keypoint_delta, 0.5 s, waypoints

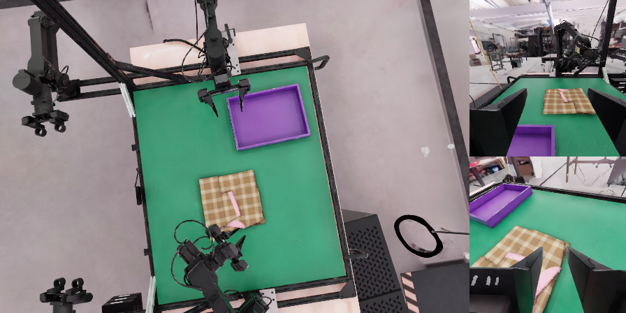R 2 1086 -138, 64 52 57, 61 11 -78, 30. L -33 1005 277, 23 -2 -97, -97 3 -23, 79. Camera 1214, -1 99 12, 100 1 0

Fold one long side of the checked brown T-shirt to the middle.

R486503560523562402476556391 L500500500500500500500500500
